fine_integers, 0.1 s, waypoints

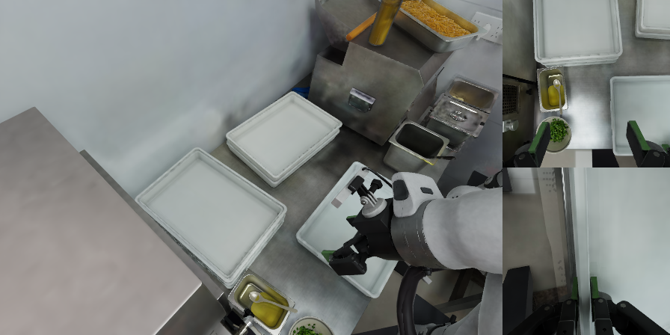R 176 74 29, 34 -2 -94, 94 1 34, 16. L 349 366 394, 46 2 -89, 1 -100 -2, 91. Camera 352 625 910, 38 -43 -82, -75 -66 0
17554,7422,2940,20162,20321,3371,1636,34861,36630,39447,-30340,-39,-7416,9080

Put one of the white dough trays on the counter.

17747,7998,2711,20209,20218,3672,22,34861,36628,39448,-30341,-38,-7416,9080
